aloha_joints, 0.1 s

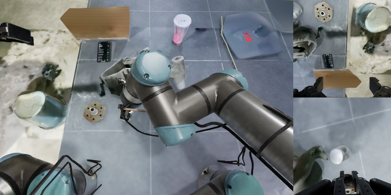R joints 118 -103 127 -126 -77 -48, 271 84 182, 6 30 -95, -98 22 0, 18. L joints 73 -127 112 -103 -81 -15, 371 352 413, 49 2 -87, -2 100 2, 87. Camera 72 2 749, 38 0 -92, 1 -100 0
[1.276, -2.217, 1.962, -1.800, -1.408, -0.265, 1.00, 2.055, -1.804, 2.225, -2.199, -1.339, -0.831, 0.20]

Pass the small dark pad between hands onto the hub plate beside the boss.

[1.276, -2.212, 1.966, -1.800, -1.419, -0.280, 1.00, 2.060, -1.803, 2.222, -2.199, -1.337, -0.829, 0.01]
